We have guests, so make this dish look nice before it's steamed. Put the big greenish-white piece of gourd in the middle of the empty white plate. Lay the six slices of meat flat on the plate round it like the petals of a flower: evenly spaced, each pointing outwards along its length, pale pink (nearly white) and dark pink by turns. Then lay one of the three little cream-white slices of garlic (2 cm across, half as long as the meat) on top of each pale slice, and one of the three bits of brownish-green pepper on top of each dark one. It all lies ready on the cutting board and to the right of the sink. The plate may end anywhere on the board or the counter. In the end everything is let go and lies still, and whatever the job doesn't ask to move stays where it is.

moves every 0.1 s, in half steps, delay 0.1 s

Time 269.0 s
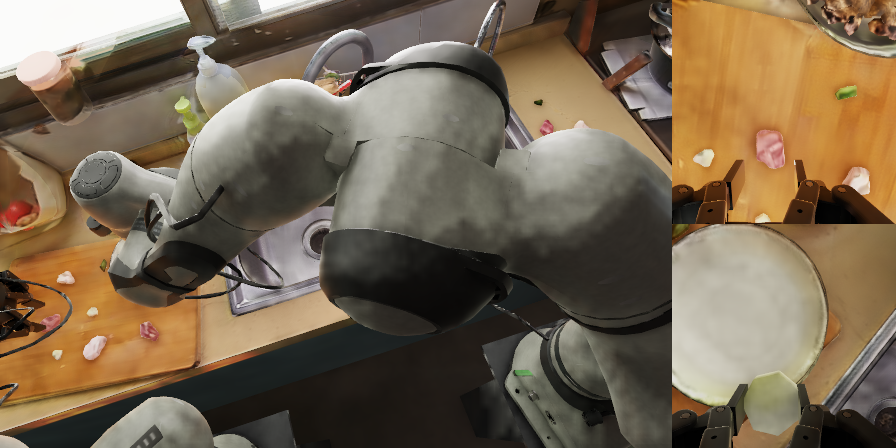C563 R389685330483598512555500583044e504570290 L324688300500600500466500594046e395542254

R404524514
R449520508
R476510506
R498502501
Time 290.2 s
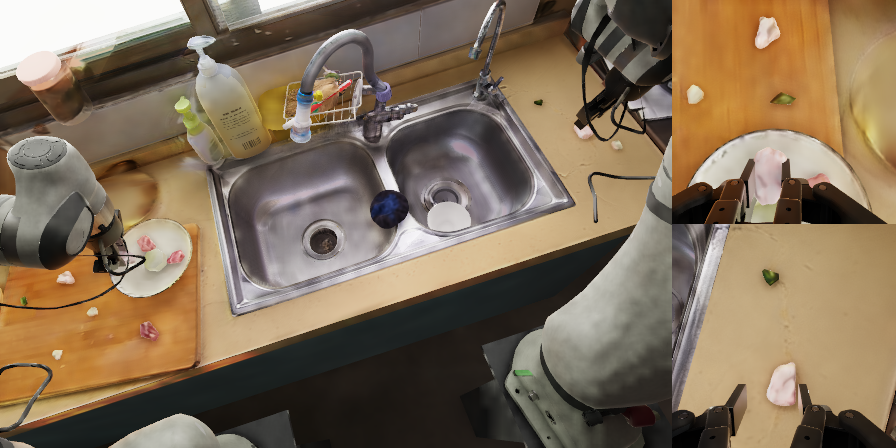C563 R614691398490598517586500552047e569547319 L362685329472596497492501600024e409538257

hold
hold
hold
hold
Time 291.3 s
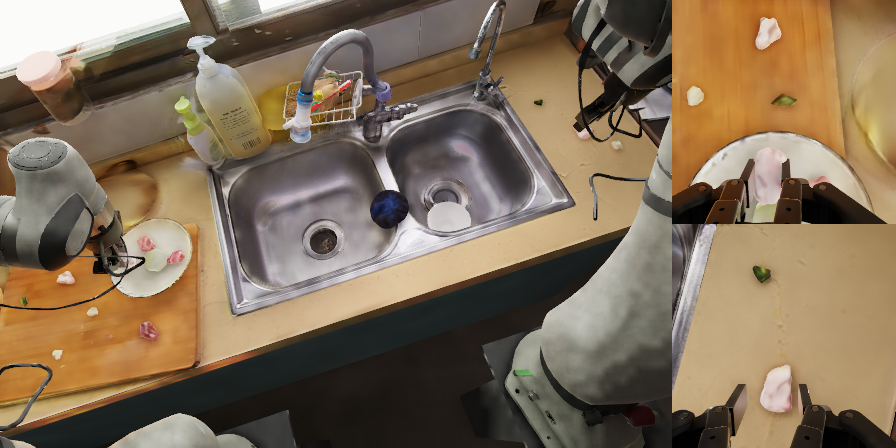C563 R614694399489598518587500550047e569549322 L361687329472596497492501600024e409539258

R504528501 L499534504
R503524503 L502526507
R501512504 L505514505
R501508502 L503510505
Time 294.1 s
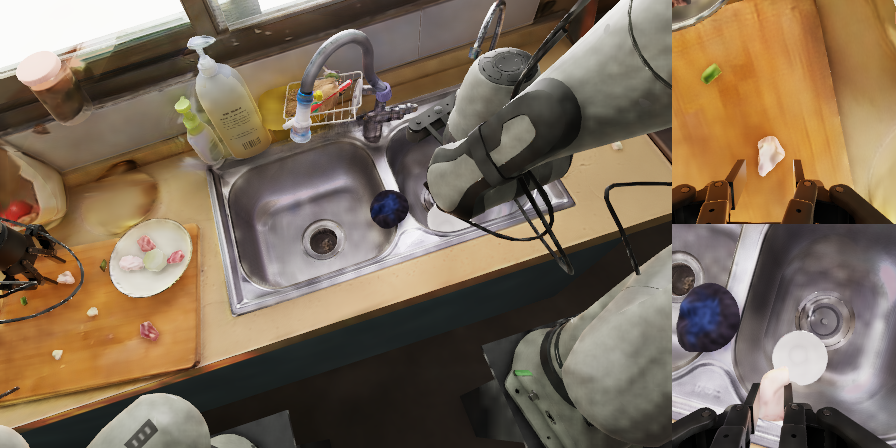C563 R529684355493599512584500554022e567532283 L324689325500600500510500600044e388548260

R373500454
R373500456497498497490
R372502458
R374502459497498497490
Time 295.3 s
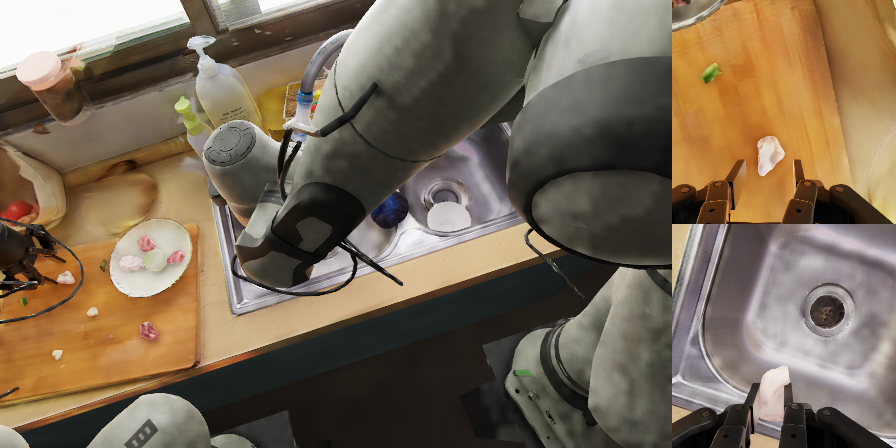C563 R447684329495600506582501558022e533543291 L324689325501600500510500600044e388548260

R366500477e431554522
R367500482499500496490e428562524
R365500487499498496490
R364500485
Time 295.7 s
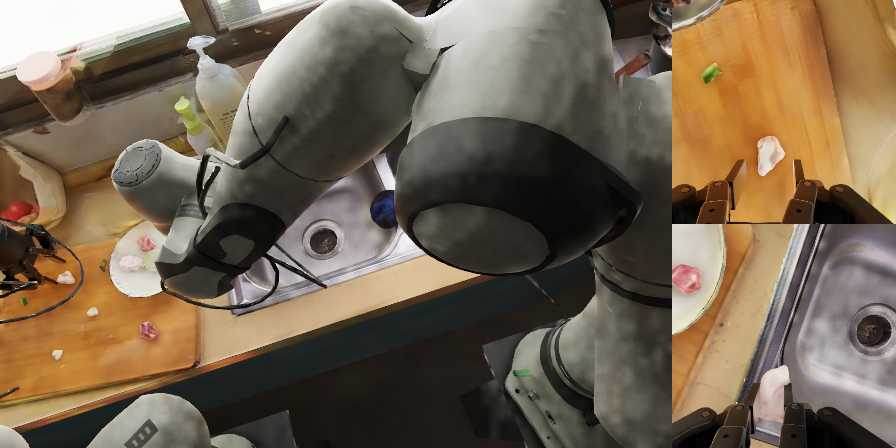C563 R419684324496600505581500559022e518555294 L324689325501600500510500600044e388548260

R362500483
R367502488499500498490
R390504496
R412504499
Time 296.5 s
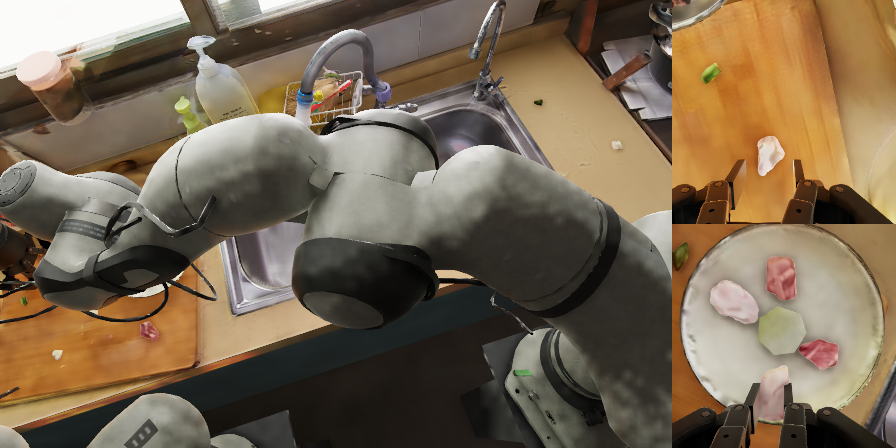C563 R382685319498600503580500560022e497585294 L324689325501600500510500600044e388548260

hold
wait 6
R504506499 L496506501500502500500
R510512500498500500490 L494512501500504500500
R510526500 L494526501
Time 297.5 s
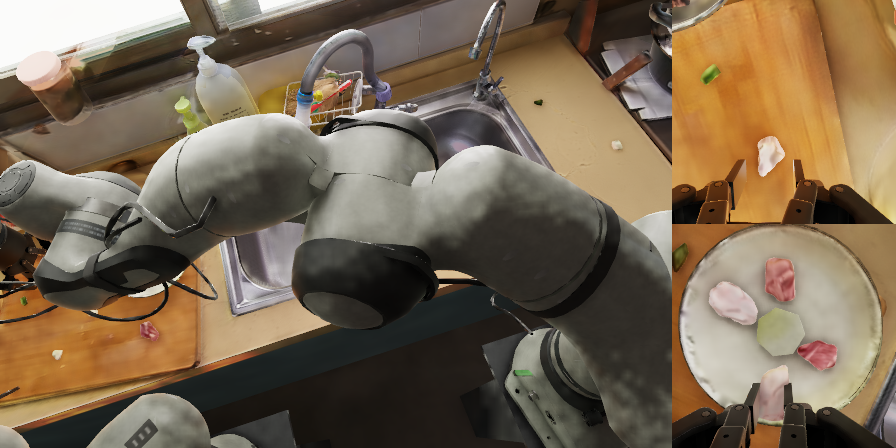C563 R383686320498600503580500560022e497585294 L324689325501600500511500599044e387548261

R506530501 L495534503
R498530500 L495532503
R496526501 L496524501
R495514503 L496514501
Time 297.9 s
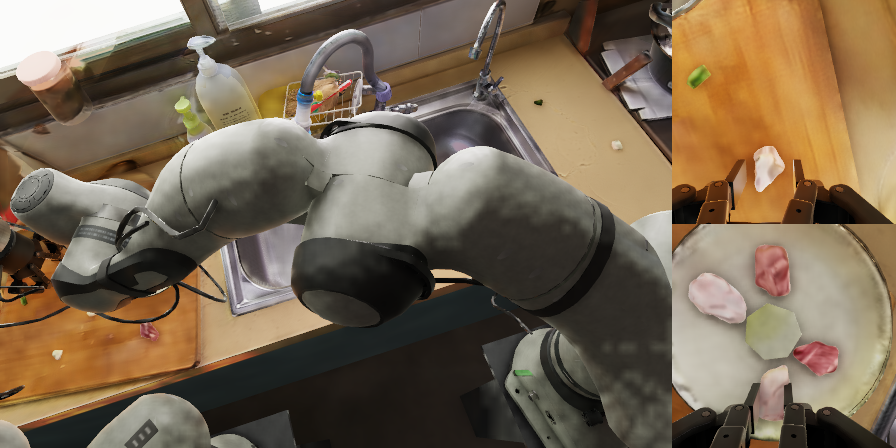C563 R384692320498600503580500560022e497587295 L324695325501600500512500599044e385551263

R495506503 L498508501
R498500501498500500514 L498504501500502502460
R500500500499500498514 L498502501500502502460
R500500500498500500514 L498502501500500502460
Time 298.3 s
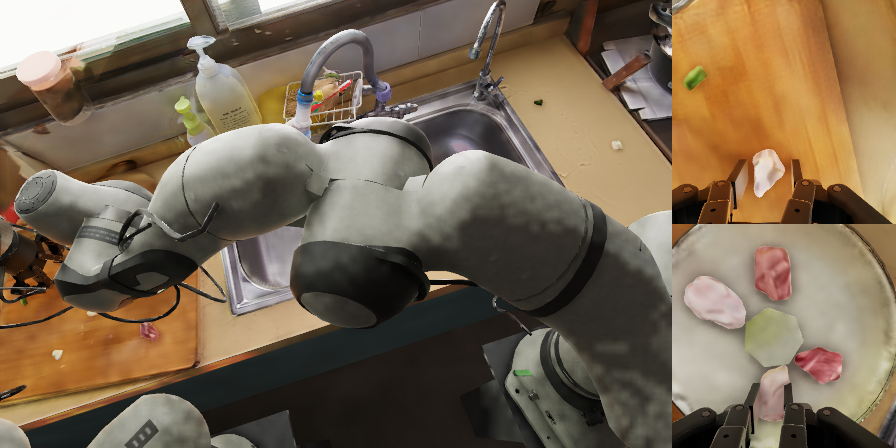C563 R383693321498600502580500560026e496589295 L323696325501600500512500599036e384551263

R499500498500500500507 L498504500500500500469
R500490498 L500504500500500500478
R500480498 L500504500500500500481
R512460503 L500502502500500500482
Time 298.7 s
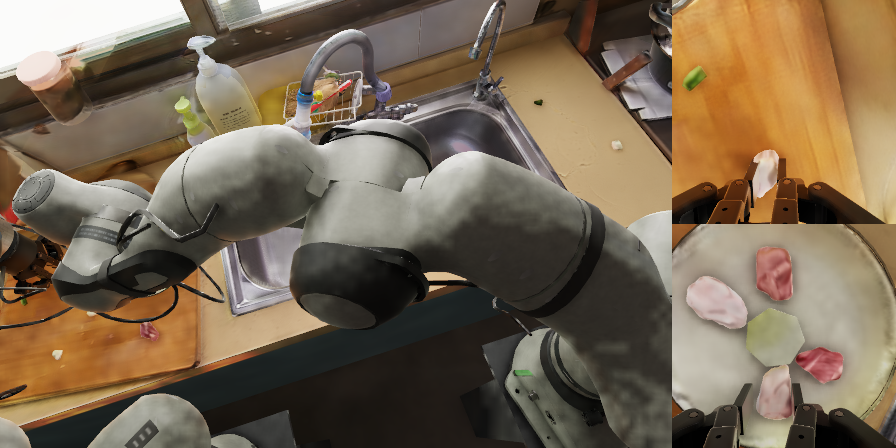C563 R383692321498600502580500560036e496588295 L323696325501600500512500599018e384552263

R524450504 L500500502500500500482
R564462507500496500500 L500490500
R594482511500494502500 L502478500
R624502514500494502500 L521452505502518499490
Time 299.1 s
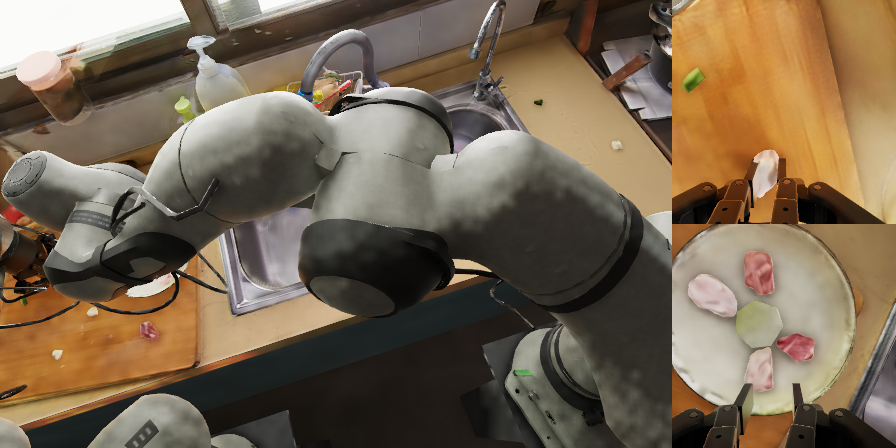C563 R391684322499600503579499562036e502577295 L323696325500600500512500599018e385551263

R634502514500492502500 L541434510504534499490
R639498513500492502500 L569444513507552498490
R637498511501492504500 L583466516509568496490
R637500511501492504500 L593492523513576497490
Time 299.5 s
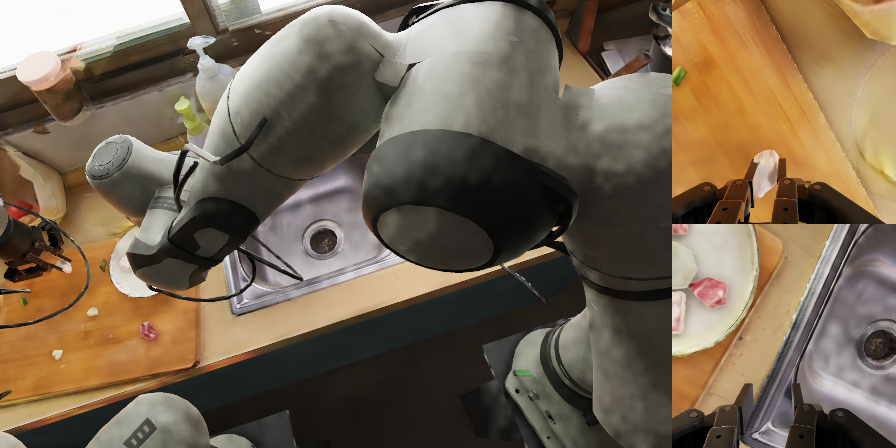C563 R418684326498600503575499566036e517556296 L333685328501600503543497590018e392545258

R636500509501492504500 L591498524515578499490
R637498511501492504500 L595498523514580501490
R636496515501492504500 L593496525516578504490
R634498514501492504500 L591496524517578506490
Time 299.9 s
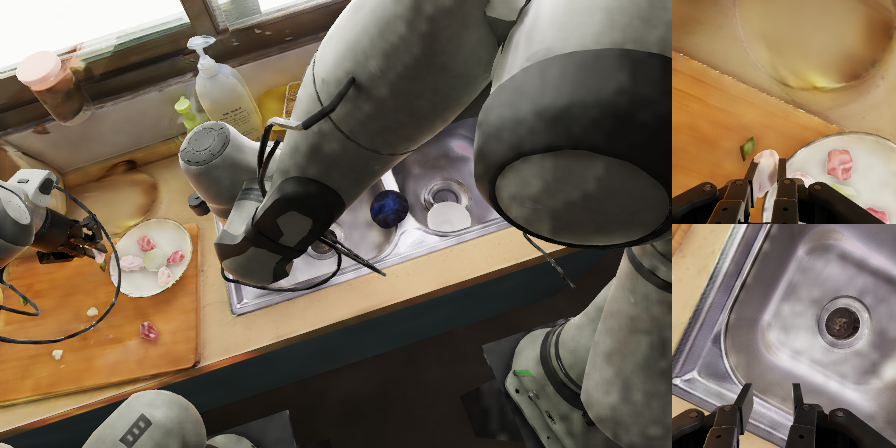C563 R447684329496600504571500570036e533544293 L352684334505599511587490548018e397541255

R632500516501492504500 L592500520517578506490
R633500518501492504500 L591500522515576508490
R633498522501492504500 L587500523517574508490
R630498526503492505500 L570504517515558508490
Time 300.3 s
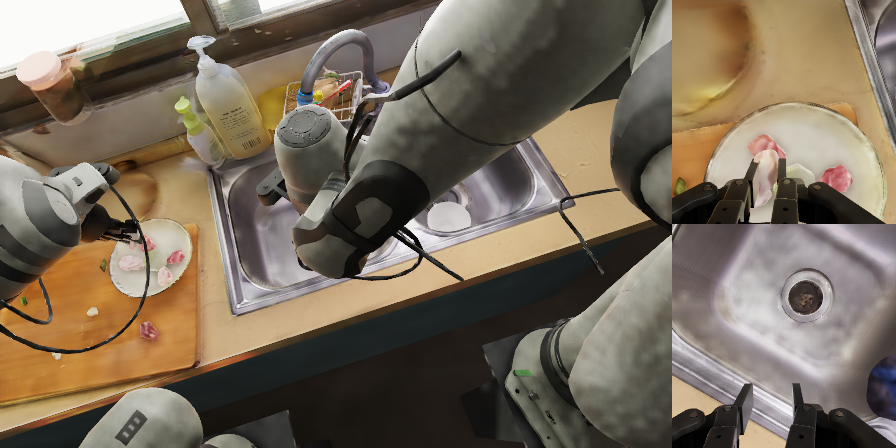C563 R475684334493600505567501574036e548536288 L372684340508598518599494490018e402539254

R629498530503492505500 L551510510511544507490
R630500534503492505500 L524510504505524503490
R628498540503492505500 L512508503502508500490
R625498545503492505500 L499504498
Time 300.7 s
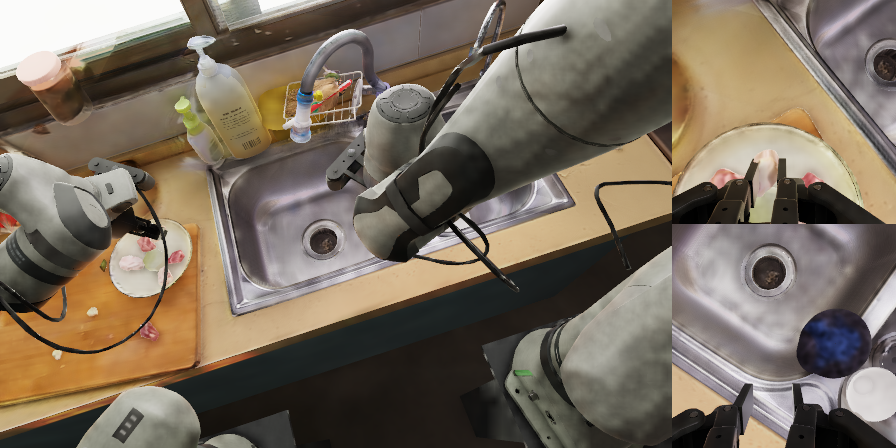C563 R503684341490599506562502578036e559533281 L381685342510597522593499463018e403539254

R622498548503492505500
R622500557503492505500
R619500562503492505500
R617500570501492504500
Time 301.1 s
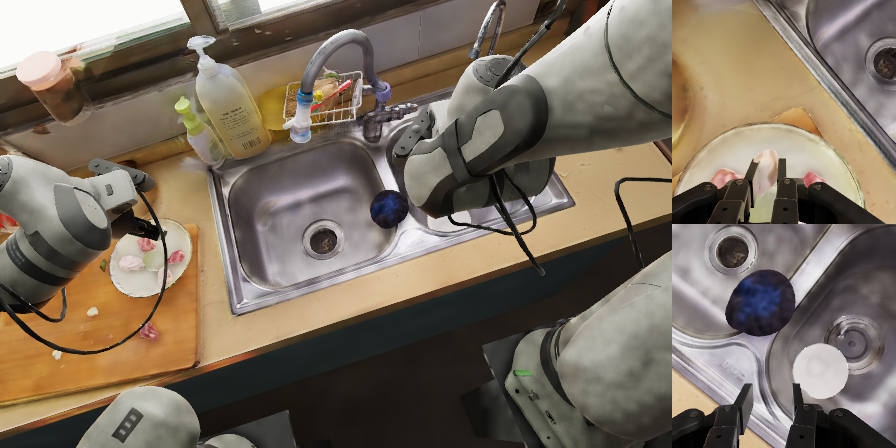C563 R532684353486599508557501582036e567532281 L381686342510597522593499463018e402539255

R613500575501492504500
R612500587501492504500
R609502593503492505500
R604502604503492505500
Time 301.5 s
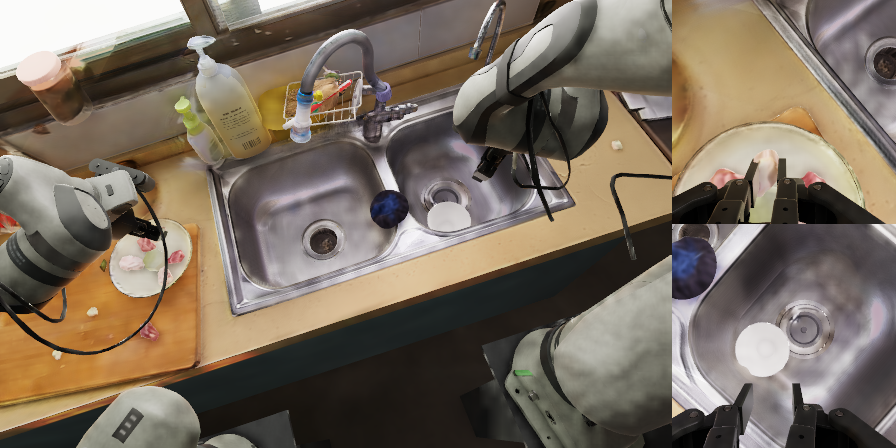C563 R554683368483598509553501585036e569533288 L381686342510597522593499463018e402539255

R602502612503492505500
R599502623503492505500
R596502631502490507500
R589510639502490507500
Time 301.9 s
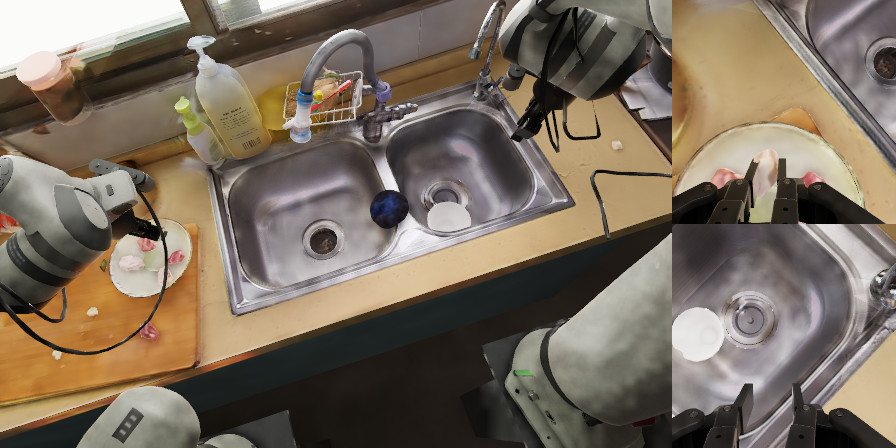C563 R576683392480597511548500588036e566539305 L381686342510597522593499463019e402539255

R586520645502492507500
R565534623503494505500
R546542600501496504500
R520532552e522542545
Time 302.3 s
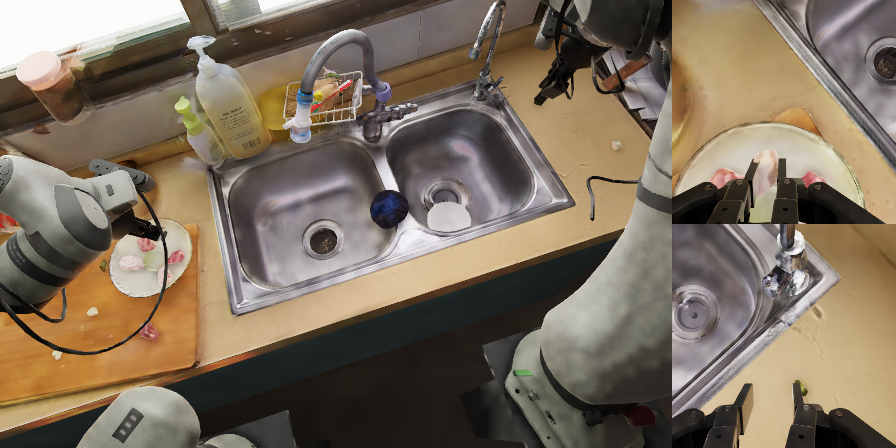C563 R594690421476596512544500590036e568553326 L381686342510597522593499463019e403539255

R506520524e518520519
hold
hold
R496498501
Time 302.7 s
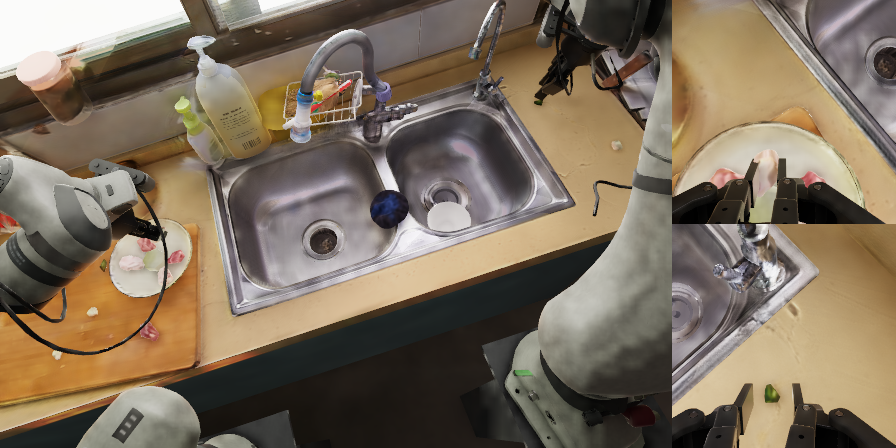C563 R595693424475596512543500590036e570558331 L381686342510597522593499463019e403539255

hold
hold
hold
hold
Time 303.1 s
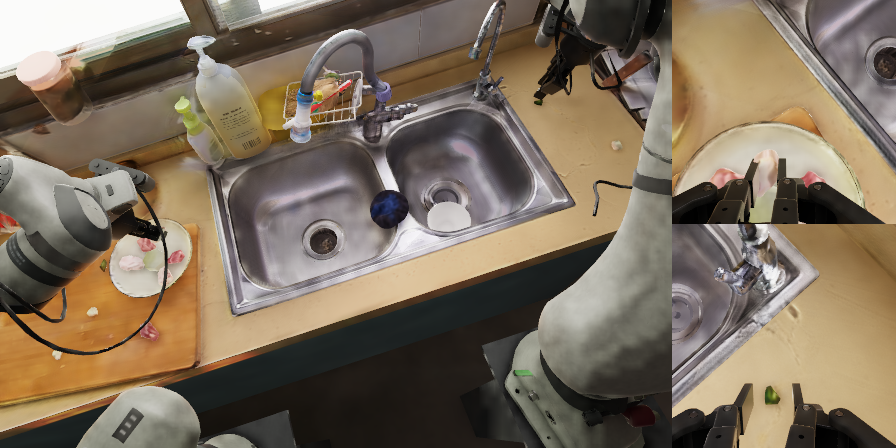C563 R595692424475596512543500590036e570558331 L381686342510597522593499463019e402539255

R500506498500496500500 L503506503
R501512496502494500500 L505512505
R501524496 L505526505
R502530500502496500500 L501534504
R500530502 L498532501
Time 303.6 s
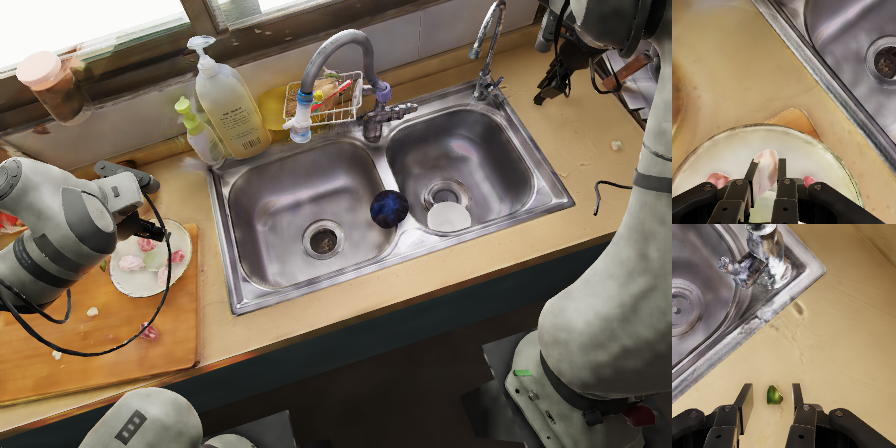C563 R595695423475596511541500591036e571559332 L382689342510597522593499463019e401540256

R499524506 L498524501
R501512504 L498514500
R501508504 L498510500
R501504504 L498506500500500500515
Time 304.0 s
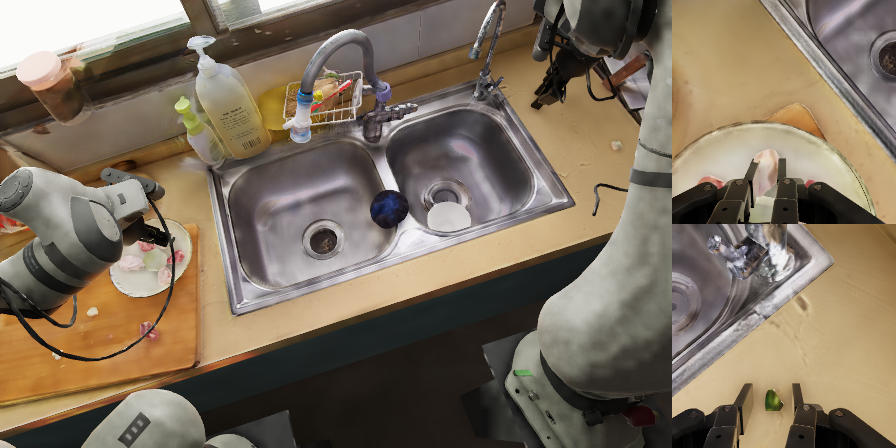C563 R595699423475596511540500592036e571561334 L382693342510597522593499463019e398542259

R499506504 L498504500500500500515
R500504502500500500464 L500502502500500500515
R500502502500500500464 L500502502502500500507
R501500502500500500468 L501492502
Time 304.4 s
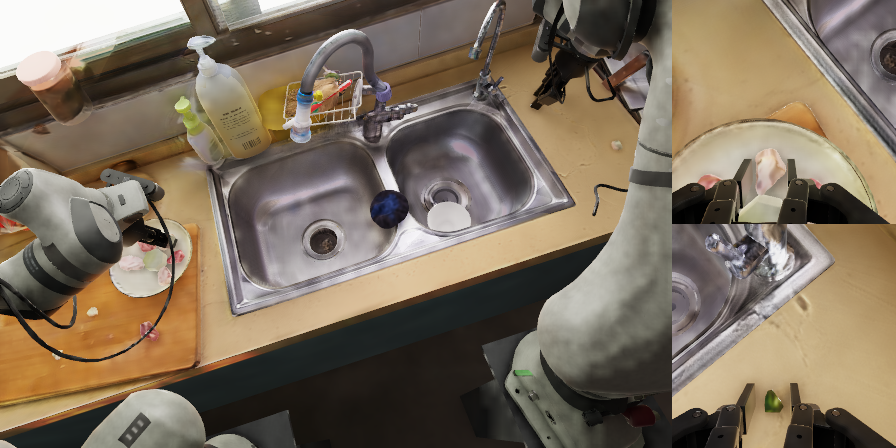C563 R595700423475596511540500592028e571561334 L381693342510597522593499463033e398542259

R501500502500500500477 L502482500
R499488498500500500486 L492458490499496498500
R498474493500500500486 L482444479495490497500
R475440451500500500486 L459456451491474496500
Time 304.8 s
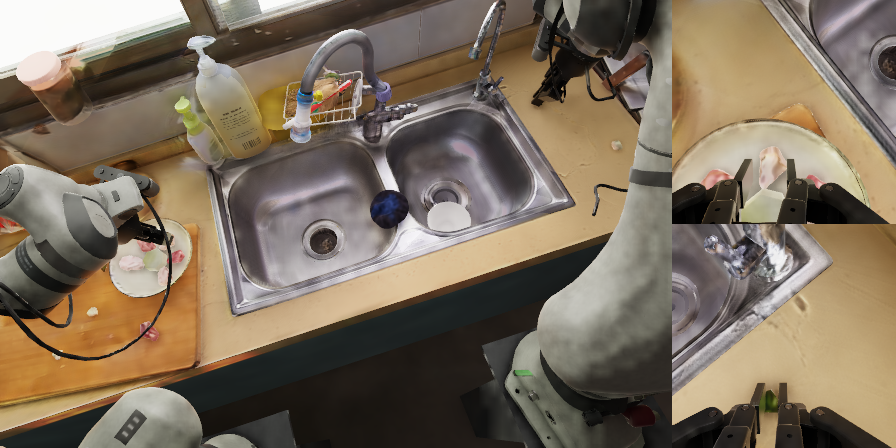C563 R595699423475596511540499592015e570559332 L380688341510597522594499466033e400540256

R456416411 L445480429489460495500
R424426366499498496490 L426498408487448495500
R409452350499496494490 L417500403485442494500
R398488345500496492490 L415498401484442496500
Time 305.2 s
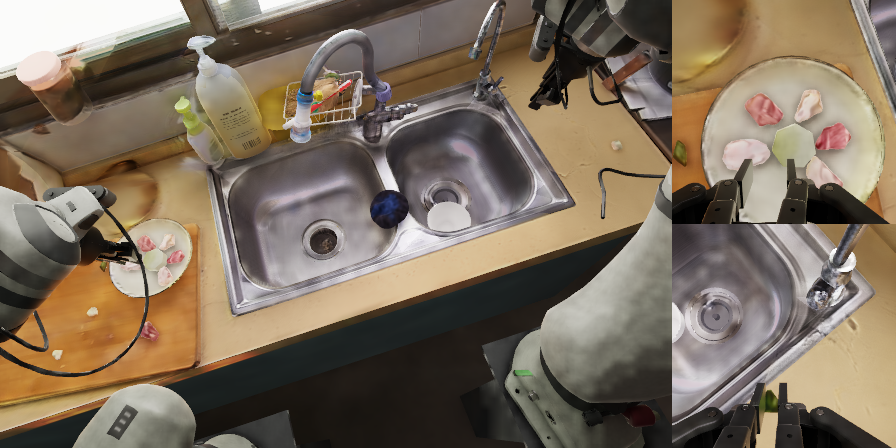C563 R583685404475596511538500592015e568544315 L367684325507598517600493499033e407536249

R399498358501498494490 L417500401484442496500
R395500375501498496490 L418500399486440499500
R390500386501498496490 L415500401486440499500
R385498400501498494490 L417502403485442501500
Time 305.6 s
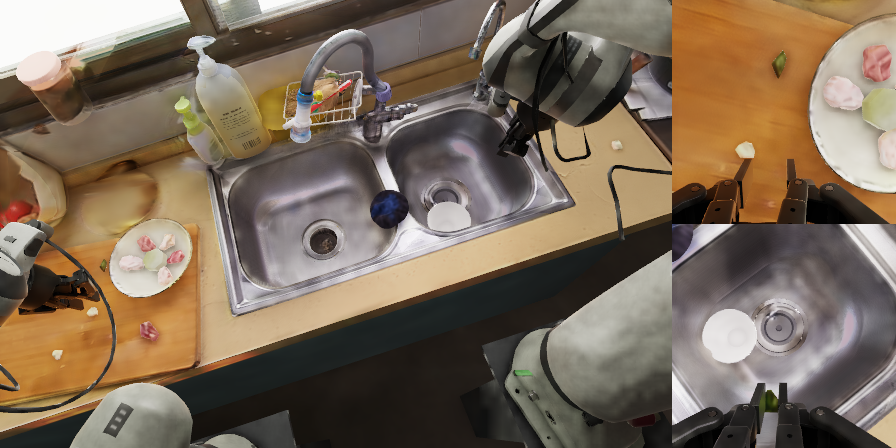C563 R561684375478597510536499593015e568534293 L349684304504600509589493545033e406535244

R383498405501498494490 L418508406487444501500
R380498417501498494490 L433520428489456502500
R378500425501496496490 L448530442491466502500
R376500437501496496490 L473524475496482501500
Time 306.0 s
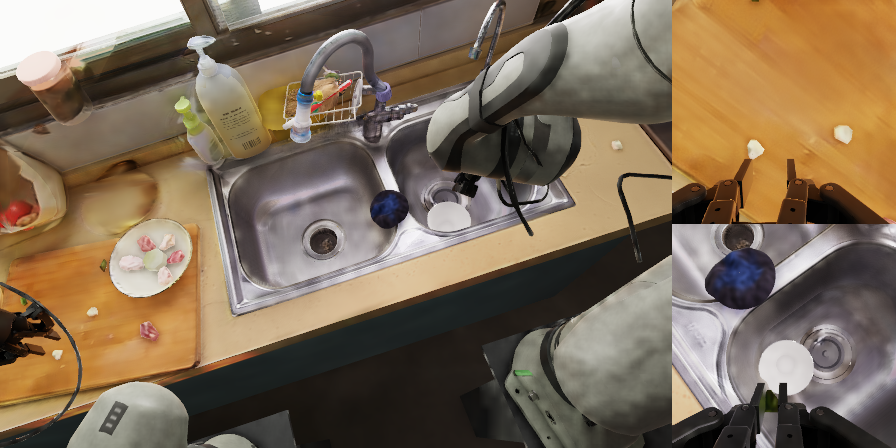C563 R535684356481598510534497594015e567532282 L334686285501600501566498575033e401536241

R374500442501498496490 L488514491500494502500
R370500452501498496490 L500504502
R368502457501498496490
R366502467501498496490
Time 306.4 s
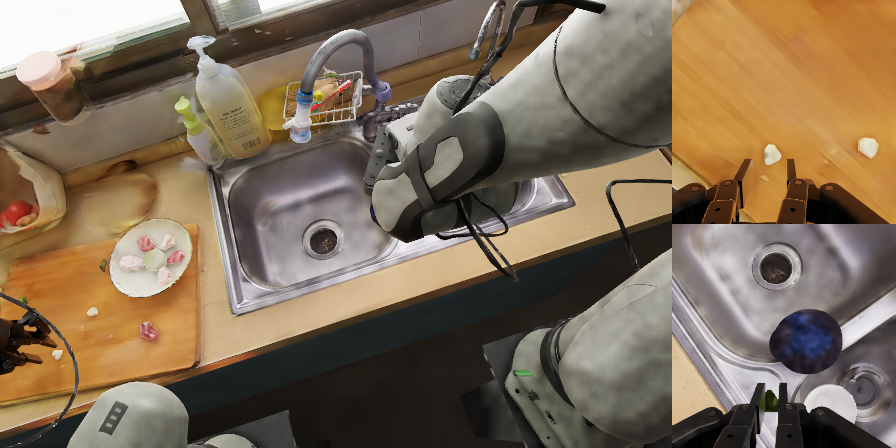C563 R507683344483598510531496595015e560532280 L331689283500600500561500579033e398537242

R367502471501498494490
R365502479499498494490
R364502483499498494490
R359500488499498496490
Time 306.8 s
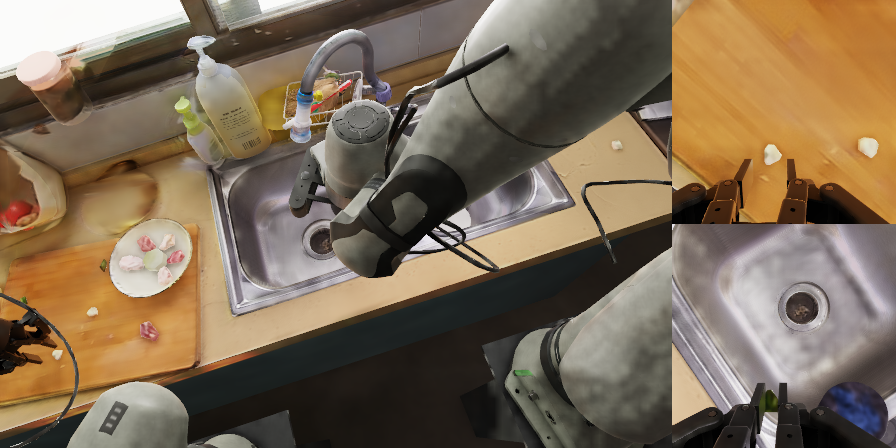C563 R479684338486599510529495596015e550535287 L331689283500600500561500579033e398537242

R359502486499496496490
R360502492499496496490
R359502496501498494490
R356500498501498494490
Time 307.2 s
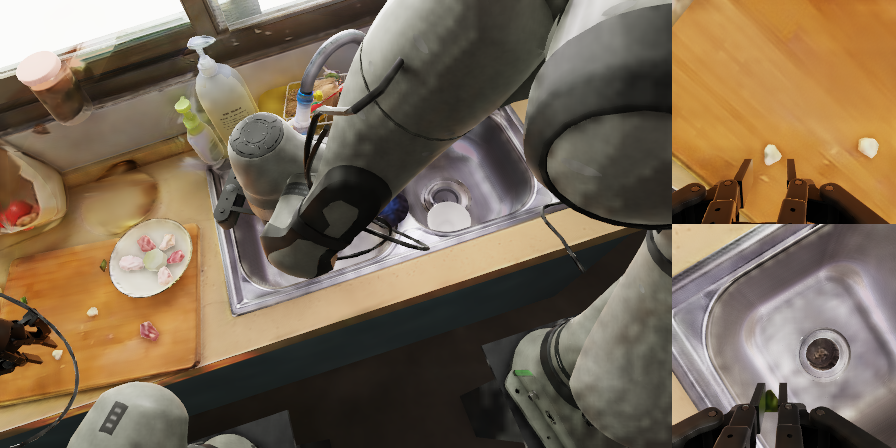C563 R449684335488599509526495596015e536543295 L331689283500600500561500579033e397537242

R356500498499498494490e424562533
R356500500499498494490e424570533
R355502502501496494490
R355502495
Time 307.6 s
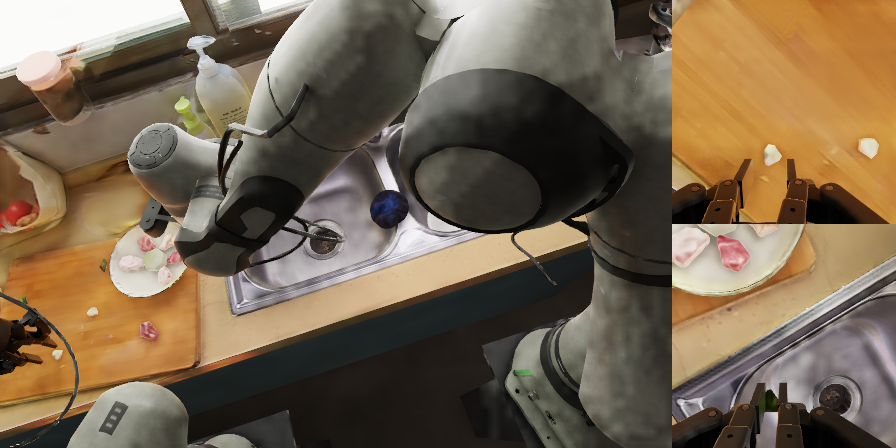C563 R419684334491599509524494597015e520556300 L331689283500600500561500579033e397537242

R358500492499498496490
R383502498499498494490
R403504501
R446504501
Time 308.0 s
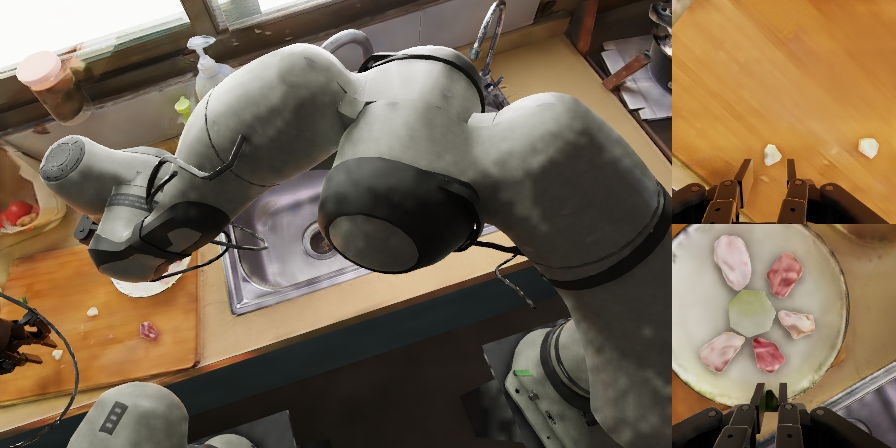C563 R390685332494600508522494597015e505575301 L331689283500600500561500579033e397537242

R477502503
hold
hold
hold
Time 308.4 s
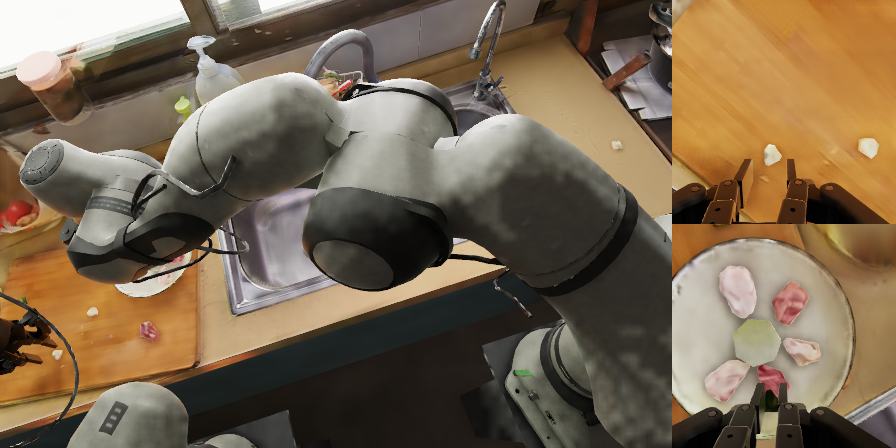C563 R387685332494599508522493597015e501581301 L331689283500600500561500579033e397537242

hold
R496504501 L498506501500502500500
R491510502 L497512503
R491520504 L497524503500504500500
R493526502 L500530502
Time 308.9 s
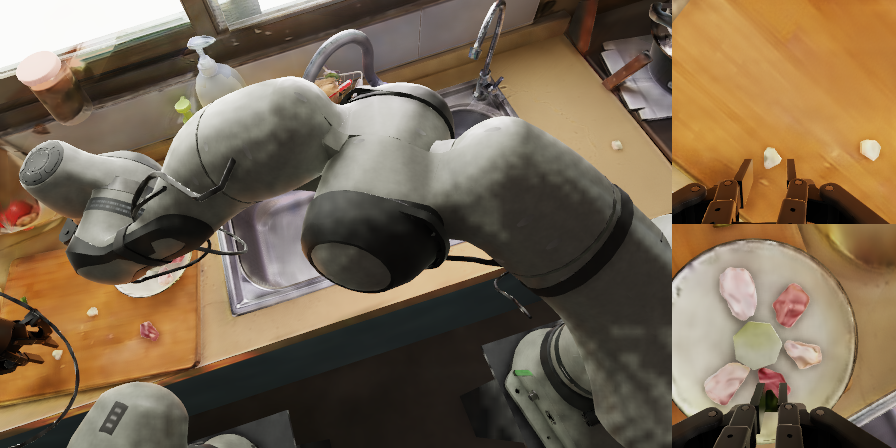C563 R386687332494600508522493597015e500583301 L331691284500600500562500578032e396538242

R497522503 L500528502
R498518501 L498522501
R500510502 L498510501
R498506501 L500506500
